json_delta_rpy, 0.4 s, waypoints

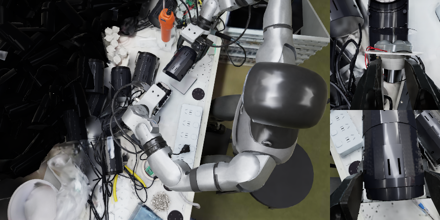R 228 -199 136, 23 69 -69, 92 -39 -8, 69. L 304 -4 91, -8 -44 -89, -92 37 -10, 24. Camera 190 208 1061, 6 -22 -97, -96 -27 0

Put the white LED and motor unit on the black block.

{"right": {"position": {"x": 0.0, "y": -0.1, "z": 0.0}, "rotation": {"roll": -0.1, "pitch": 0.0, "yaw": 0.0}, "grip": 0.73}, "left": {"position": {"x": -3.2, "y": 59.7, "z": 1.8}, "rotation": {"roll": -3.0, "pitch": 1.0, "yaw": -1.0}, "grip": 0.13}}
